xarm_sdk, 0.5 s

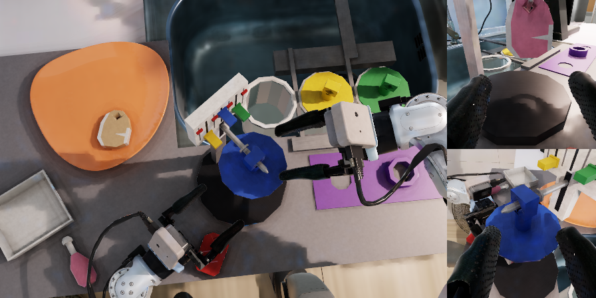R 289 -79 209, 14 92 -37, 99 -14 2, 49. L 262 26 77, 44 -90 4, -90 -44 0, 69. Camera 163 45 803, 25 -7 -97, -28 -96 0
right.set_servo_cartesian([288.6, -78.8, 209.1, 176.6, -68.5, 84.9])
right.set_gripper_position(535)
left.set_servo_cartesian([262.4, 26.4, 76.9, 3.2, -87.6, 113.0])
left.set_gripper_position(747)

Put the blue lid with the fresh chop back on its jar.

right.set_servo_cartesian([289.5, -75.4, 203.5, 181.3, -68.8, 80.0])
right.set_gripper_position(549)
left.set_servo_cartesian([262.3, 26.2, 76.9, 4.0, -87.5, 112.2])
left.set_gripper_position(759)
